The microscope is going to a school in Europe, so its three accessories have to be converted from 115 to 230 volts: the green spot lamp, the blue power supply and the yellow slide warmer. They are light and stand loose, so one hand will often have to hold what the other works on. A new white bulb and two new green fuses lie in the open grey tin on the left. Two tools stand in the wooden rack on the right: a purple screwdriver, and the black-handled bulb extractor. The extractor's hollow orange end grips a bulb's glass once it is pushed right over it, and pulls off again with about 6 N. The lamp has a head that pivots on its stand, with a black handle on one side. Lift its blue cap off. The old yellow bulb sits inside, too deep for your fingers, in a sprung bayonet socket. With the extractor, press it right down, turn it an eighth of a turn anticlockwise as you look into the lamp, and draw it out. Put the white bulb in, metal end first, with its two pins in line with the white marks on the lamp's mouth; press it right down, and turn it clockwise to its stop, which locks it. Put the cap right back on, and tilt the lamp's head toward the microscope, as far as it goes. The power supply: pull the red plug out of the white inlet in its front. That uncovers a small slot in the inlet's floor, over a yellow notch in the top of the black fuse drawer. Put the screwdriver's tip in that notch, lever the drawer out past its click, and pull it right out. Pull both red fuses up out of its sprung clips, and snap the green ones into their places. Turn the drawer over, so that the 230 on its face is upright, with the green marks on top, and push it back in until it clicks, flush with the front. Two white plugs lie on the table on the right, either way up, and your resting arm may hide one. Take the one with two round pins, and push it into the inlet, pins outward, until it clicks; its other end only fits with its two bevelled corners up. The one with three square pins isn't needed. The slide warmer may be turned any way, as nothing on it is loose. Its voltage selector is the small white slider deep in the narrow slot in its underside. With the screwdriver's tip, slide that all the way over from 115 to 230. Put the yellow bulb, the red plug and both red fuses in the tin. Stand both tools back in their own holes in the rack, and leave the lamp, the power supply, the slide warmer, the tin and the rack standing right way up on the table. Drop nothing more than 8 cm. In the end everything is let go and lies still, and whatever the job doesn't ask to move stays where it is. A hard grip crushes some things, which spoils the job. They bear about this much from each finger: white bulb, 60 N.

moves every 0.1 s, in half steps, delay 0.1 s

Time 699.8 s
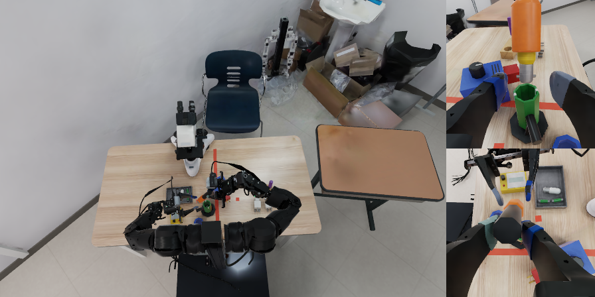C560 R478783352425566496495501600021e565755329 L468803351598506519518509402041e410764302

L506500502
L504502500498502502460
L504502500498502502460e498494508
L502502500500500500474e498494508
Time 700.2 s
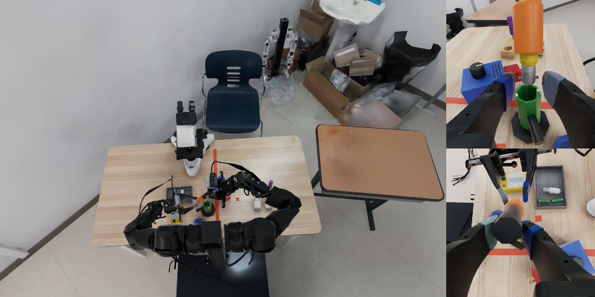C560 R478783352425566496495501600021e565755329 L468803352598507518518508402019e410764303

L502502498500500500482
L502502498500502500482
L502500498500500500482
hold
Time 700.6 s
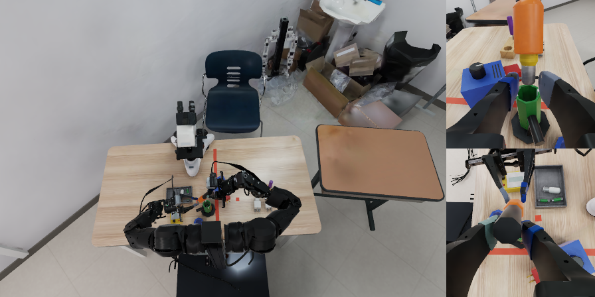C560 R478783352425566496495501600021e565755329 L468803352598507518518509402019e410763303

hold
hold
hold
R504494500 L492514498
